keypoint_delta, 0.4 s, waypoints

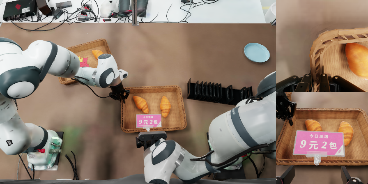R 63 924 194, 0 75 66, 100 -3 4, 88. L -102 1033 428, 20 92 -33, 98 -19 6, 13. Camera 1075, 0 90 43, 100 0 0

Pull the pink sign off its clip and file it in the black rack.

R507506484491496500491502504 L500500500487502499513498501
